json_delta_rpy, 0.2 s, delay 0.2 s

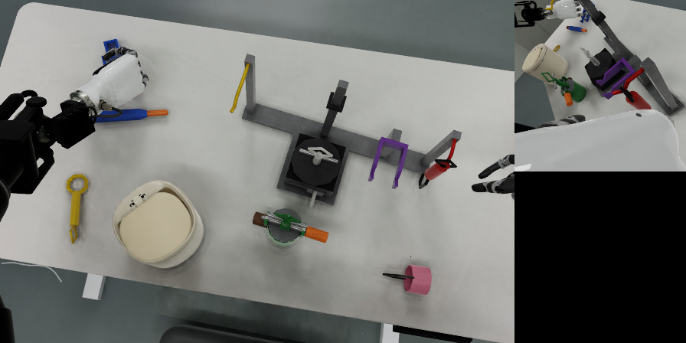R 421 -333 206, 9 83 -55, 69 -45 -57, 32, tips -42 128 184, -42 178 195, -48 131 147, -67 136 137, -87 143 130. L 575 325 35, 48 35 -80, 49 -87 -9, 69, tips 16 93 195, 15 188 198, 28 130 154, 49 134 149, 71 139 144. Camera 182 -23 967, 25 4 -97, 16 -99 0

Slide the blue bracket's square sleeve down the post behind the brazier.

{"right": {"grip": 0.41}, "left": {"position": {"x": 0.2, "y": 0.2, "z": -0.9}, "rotation": {"roll": 0.5, "pitch": 0.1, "yaw": -0.6}, "grip": 0.32, "thumb": {"thumb_x": 0.5, "thumb_y": 6.3, "thumb_z": 0.8}, "index": {"index_x": 0.8, "index_y": -6.5, "index_z": 1.1}}}
